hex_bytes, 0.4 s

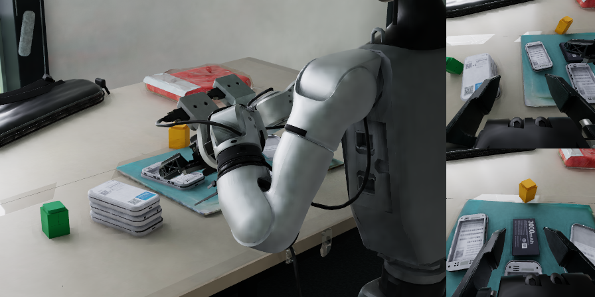R -8 507 1313, -57 59 57, 71 0 70, 63. L -57 476 1133, -54 56 63, 76 0 65, 74. Camera 550, 0 37 93, 100 0 0

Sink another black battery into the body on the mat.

7557FF8678008008003A8800800800800800800159
